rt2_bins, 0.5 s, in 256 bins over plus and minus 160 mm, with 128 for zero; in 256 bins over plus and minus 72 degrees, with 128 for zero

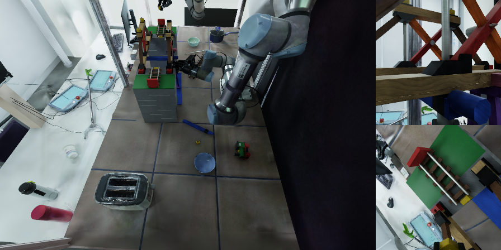R 626 -172 568, 46 -13 -88, -64 63 -43, 24. L 542 81 308, 90 -44 1, -44 -90 0, 20. Camera 384 1118 1019, 2 -57 -82, -100 -5 1

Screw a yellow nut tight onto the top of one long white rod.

0 101 230 142 137 152 110 254 128 128 128 128 128 128 254
